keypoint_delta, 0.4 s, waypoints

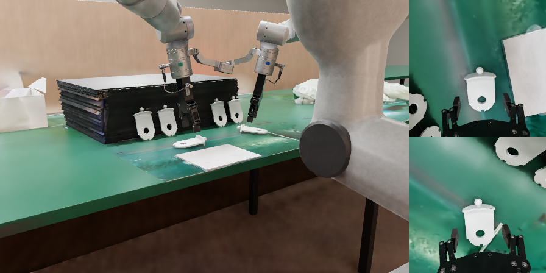R 151 219 1130, -20 98 6, 28 -1 96, 70. L -40 216 980, 14 99 7, 43 1 -90, 70. Camera 276, 0 25 97, 100 0 0

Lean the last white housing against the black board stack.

R492539504499501495502501504 L508542503502500495498500503
